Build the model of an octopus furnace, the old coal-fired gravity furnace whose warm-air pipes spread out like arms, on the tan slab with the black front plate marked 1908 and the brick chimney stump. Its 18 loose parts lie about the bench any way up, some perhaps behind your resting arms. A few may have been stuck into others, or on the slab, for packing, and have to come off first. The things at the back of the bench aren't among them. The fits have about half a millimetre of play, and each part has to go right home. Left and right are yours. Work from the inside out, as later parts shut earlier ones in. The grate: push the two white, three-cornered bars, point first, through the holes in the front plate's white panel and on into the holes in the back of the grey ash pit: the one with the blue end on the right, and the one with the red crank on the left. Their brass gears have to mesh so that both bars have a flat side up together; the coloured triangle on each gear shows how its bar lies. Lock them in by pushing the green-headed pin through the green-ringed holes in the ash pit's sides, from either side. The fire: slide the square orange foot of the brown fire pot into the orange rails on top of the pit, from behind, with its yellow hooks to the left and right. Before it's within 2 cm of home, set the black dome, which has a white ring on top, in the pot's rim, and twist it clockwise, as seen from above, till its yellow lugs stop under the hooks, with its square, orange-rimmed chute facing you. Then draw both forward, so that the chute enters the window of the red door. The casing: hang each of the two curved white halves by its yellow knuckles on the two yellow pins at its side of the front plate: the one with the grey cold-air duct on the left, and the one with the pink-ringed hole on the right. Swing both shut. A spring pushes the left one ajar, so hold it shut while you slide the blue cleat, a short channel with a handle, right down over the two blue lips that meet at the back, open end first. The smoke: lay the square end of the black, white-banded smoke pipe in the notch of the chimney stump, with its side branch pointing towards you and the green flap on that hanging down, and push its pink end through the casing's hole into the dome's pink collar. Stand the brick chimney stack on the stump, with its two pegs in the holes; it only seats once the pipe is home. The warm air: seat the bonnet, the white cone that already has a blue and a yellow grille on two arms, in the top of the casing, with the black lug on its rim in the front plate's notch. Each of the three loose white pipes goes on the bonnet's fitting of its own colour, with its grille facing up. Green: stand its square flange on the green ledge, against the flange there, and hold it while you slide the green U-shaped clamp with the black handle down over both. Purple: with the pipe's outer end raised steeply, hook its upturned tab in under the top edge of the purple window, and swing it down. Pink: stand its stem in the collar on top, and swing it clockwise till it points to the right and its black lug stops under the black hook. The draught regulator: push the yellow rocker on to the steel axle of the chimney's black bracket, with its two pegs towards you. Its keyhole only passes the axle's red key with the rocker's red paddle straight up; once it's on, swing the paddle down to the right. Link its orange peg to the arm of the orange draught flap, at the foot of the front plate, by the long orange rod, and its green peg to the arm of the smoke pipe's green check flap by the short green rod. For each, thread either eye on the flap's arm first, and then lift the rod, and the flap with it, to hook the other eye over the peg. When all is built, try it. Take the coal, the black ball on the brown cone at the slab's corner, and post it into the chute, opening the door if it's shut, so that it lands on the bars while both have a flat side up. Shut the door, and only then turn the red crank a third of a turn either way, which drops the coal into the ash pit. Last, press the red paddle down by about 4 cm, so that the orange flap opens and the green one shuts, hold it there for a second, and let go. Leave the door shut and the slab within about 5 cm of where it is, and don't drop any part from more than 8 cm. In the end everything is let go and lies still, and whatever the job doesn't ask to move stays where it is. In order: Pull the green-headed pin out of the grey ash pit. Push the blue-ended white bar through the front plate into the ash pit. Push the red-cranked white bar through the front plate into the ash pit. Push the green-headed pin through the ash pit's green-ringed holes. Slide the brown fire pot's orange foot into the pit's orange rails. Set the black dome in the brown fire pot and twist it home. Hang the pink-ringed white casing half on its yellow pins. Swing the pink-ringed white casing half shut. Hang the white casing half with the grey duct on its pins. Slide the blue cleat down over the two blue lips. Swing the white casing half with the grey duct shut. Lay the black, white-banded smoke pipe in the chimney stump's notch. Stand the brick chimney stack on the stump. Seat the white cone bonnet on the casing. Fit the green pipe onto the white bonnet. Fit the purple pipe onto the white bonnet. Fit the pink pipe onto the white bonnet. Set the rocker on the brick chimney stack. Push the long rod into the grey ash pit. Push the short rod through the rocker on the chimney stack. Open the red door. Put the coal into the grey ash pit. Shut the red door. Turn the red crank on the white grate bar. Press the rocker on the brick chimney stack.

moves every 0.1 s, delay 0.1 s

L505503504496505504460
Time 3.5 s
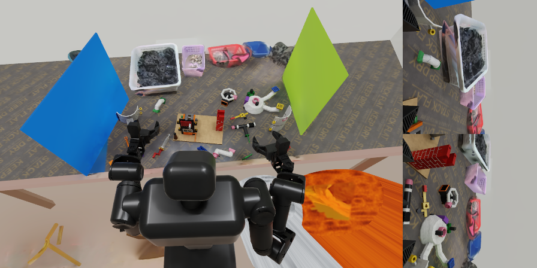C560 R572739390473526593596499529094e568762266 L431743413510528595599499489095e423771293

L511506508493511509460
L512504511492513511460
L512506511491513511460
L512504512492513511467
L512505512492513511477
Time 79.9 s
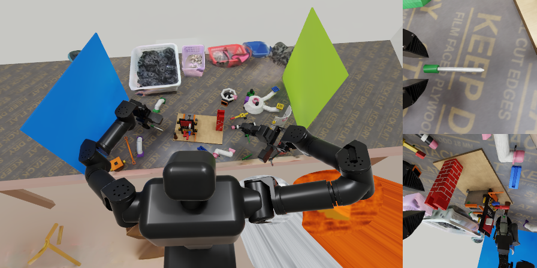C560 R550742399430544557450413505026e616662304 L419792433502599517458516411026e387724343

L500502499499500500478
L499502499499500500489
L500502499500500500489
L500502499500500500489
L499502498
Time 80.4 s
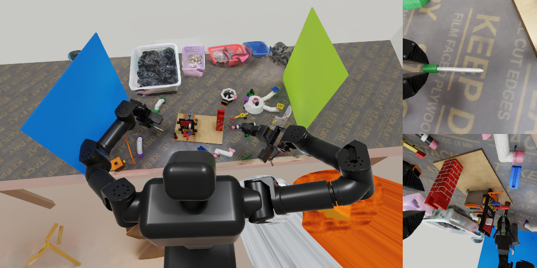C560 R550742399430544557450413505026e616662304 L420792434503599517457516411011e387724344

L499502498
L499502498
L499502498
L499502498
L499502498
L499502498
L499502498
L504483501499498500490
L508464503498496500490
L522464512498492499490
L532476517496488499490
L524490511496492500490
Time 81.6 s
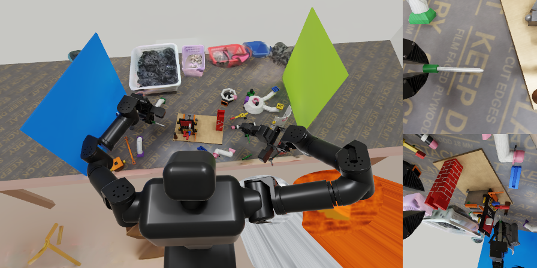C560 R550742399430544557450413505026e616662304 L425783435501599512466511407011e391722347

L521490511497492500490
L522490512495488500490
L524491510496492499490
L517492508498493500490e518487514
L514494507498493500490e517486513
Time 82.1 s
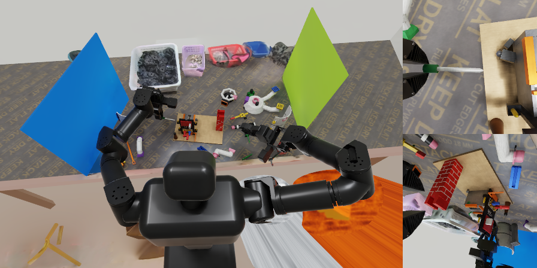C560 R550742399430544557450413505026e616662304 L437780439500600503481503402011e405720357

L517492508498495501490
L513493506498496500490
L508495504499497500490
L506496502
L507497501
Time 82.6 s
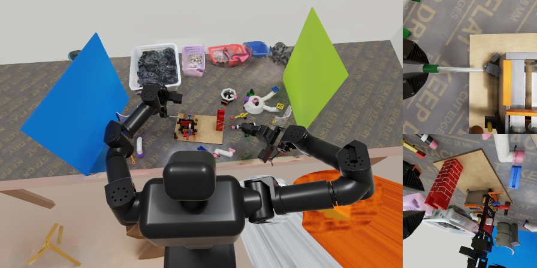C560 R550742399430544557450413505026e616662304 L444779441499600500489500401011e412716361

L508496501e501490503
L508496501e500489503
L505495502
L506497501
L506497501
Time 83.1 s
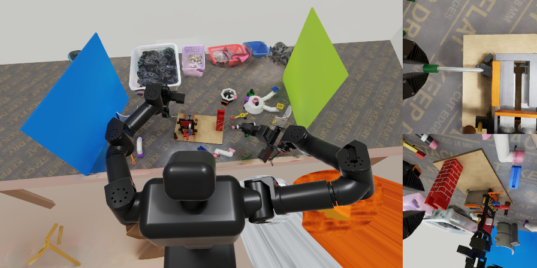C560 R550742399430544557450413505026e616662304 L447779440499600499490499401011e414714362

L503497501
L501497501
L501497501
L500497501
L500497501
L500497501
L499498501
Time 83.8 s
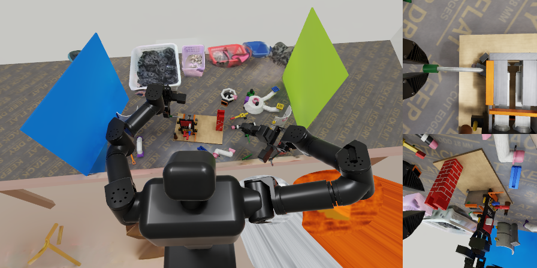C560 R550742399430544557450413505026e616662304 L448778440499600500489500401011e414714362

hold
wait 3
L502498500500499501490
L504497500500498502490
L505499499
L504501499
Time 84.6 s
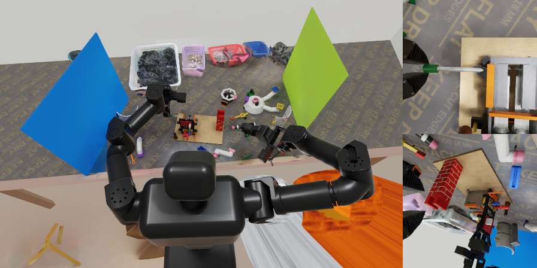C560 R550742399430544557450413505026e616662304 L448777441498600500491500400011e415713362

hold
hold
L502502498
L504503497
L504502498
L502501499
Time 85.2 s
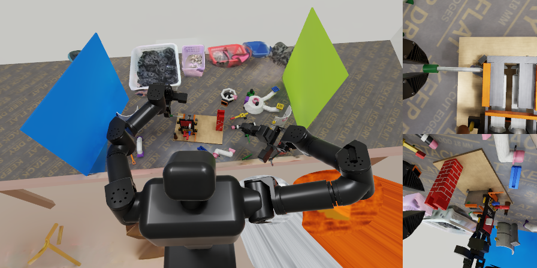C560 R550742399430544557450413505026e616662304 L449777440498600500491500400011e415714362

hold
hold
L502501499499500500490
L503501499
L504501500
L503500500
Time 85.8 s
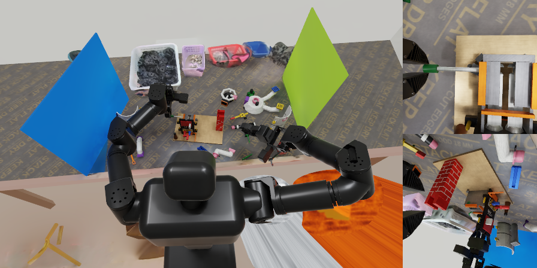C560 R550742399430544557450413505026e616662304 L450778440498600500491499400011e416713362

L504500499e501492502
L504500499e501491502
L504499500
L506500500
L506500500
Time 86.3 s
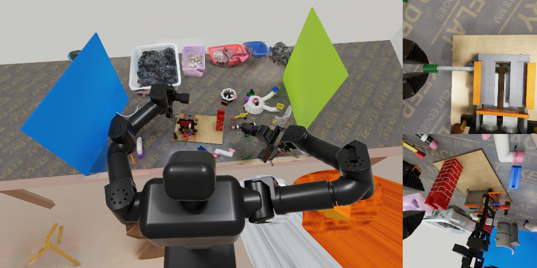C560 R550742399430544557450413505026e616662304 L452778440498600499491499400011e417711363

L506500500
L506500500
L506500500e504492503
L505500500e503491503
L504499500
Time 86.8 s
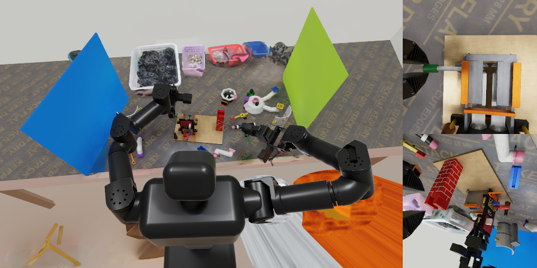C560 R550742399430544557450413505026e616662304 L455778439498600499491499400011e418710364

L505500500
L506500499
L507500499
L507500500
L507500500
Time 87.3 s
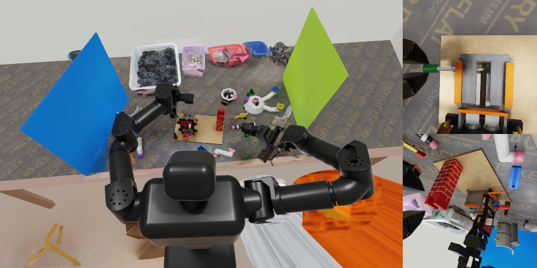C560 R550742399430544557450413505026e616662304 L458778439498600499491499400011e420709364

L506500499e505493502
L505500499e504492502
L505500500
L507500500
L506500499
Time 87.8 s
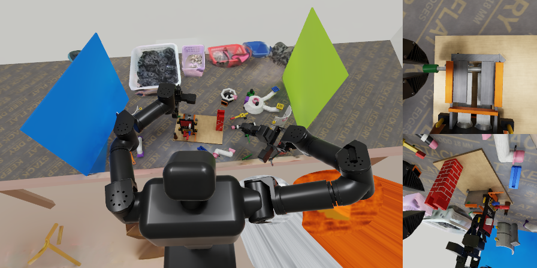C560 R550742399430544557450413505026e616662304 L461778439498600500491499400011e422707365

L505501499
L507501499
L507500499
L506500500
L507501499
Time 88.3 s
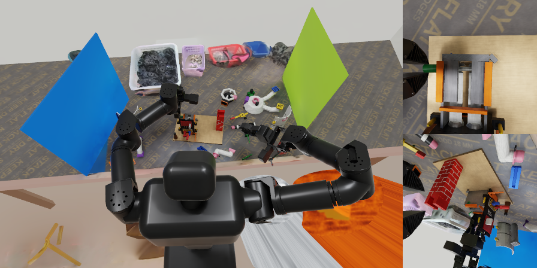C560 R550742399430544557450413505026e616662304 L464778439498600500491500400011e424707365

L506501499
L505501499e505495502
L506501499e506494502
L500500500
L500500500
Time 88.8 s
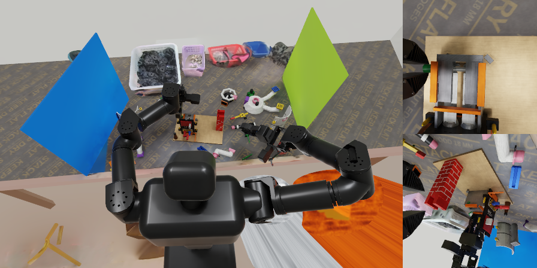C560 R550742399430544557450413505026e616662304 L466778438497600500491499400011e425706366

hold
hold
L502500500
L503499500
L504499500
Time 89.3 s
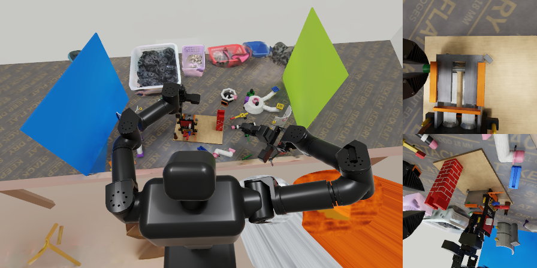C560 R550742399430544557450413505026e616662304 L466778438498600499491499400011e425706366

L505499500
L505499500
L505500500
L504500500
L504499500
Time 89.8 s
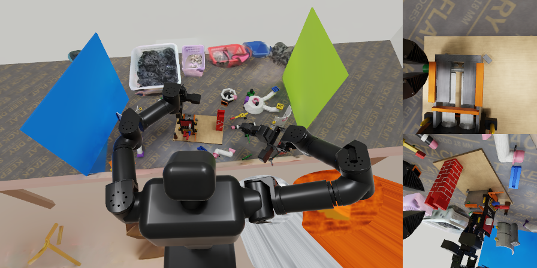C560 R550742399430544557450413505026e616662304 L466778438497600499492499400011e426706366

L504499500
L504500500
L504500500
L504499500
L504499500
L504500500
L504500500500500500516
L504499500500500500516
L503499500501500500514
L499499501501500500506
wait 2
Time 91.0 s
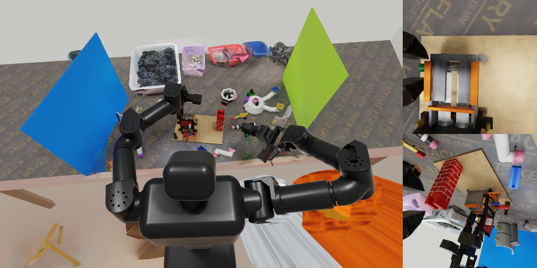C560 R550742399430544557450413505026e616662304 L468778438497600500491499400026e427706366

hold
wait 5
L500494500
L500487500
L501483500
L501483500
